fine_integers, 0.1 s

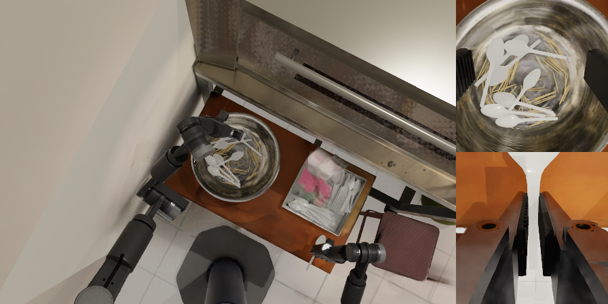R 375 -190 44, -22 0 -98, 0 -100 0, 7. L 626 310 249, 26 -25 -93, 0 -97 26, 73. Camera 453 240 1517, 8 3 -100, 46 -89 1
37467,-19040,4401,31229,2,-3404,663,62556,30998,24866,28602,439,3733,7317

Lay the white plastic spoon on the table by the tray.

37892,-19094,3244,31246,71,-3436,538,62549,30987,24859,28599,425,3735,7477
